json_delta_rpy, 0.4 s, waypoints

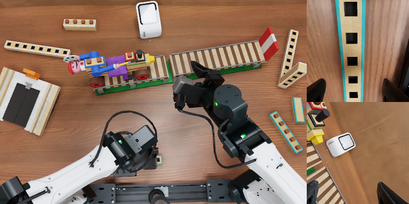R 321 -82 259, 86 41 -29, 46 -40 79, 57. L 103 109 65, 0 0 -100, -100 -2 0, 57. Camera 22 33 910, 31 -2 -95, -3 -100 1

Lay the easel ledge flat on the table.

{"right": {"position": {"x": -0.1, "y": 0.0, "z": 0.2}, "grip": 0.56}, "left": {"position": {"x": 1.9, "y": 1.9, "z": -50.8}, "rotation": {"roll": -0.2, "pitch": -0.1, "yaw": 0.0}, "grip": 0.56}}
